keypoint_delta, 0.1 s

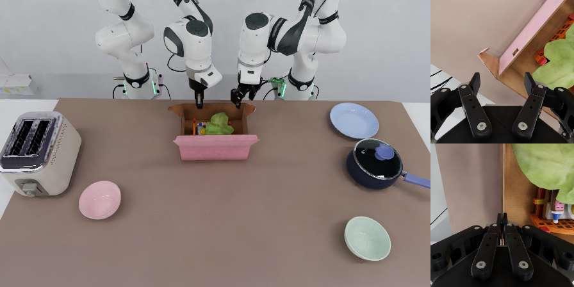R -50 809 765, -1 100 1, 2 1 -100, 4. L 128 782 760, 0 100 -1, -77 -1 -64, 70. Camera 900, 1 81 58, 100 -2 0

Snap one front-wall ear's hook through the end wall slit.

R500500500500501495499501504 L502500501504500503498499497
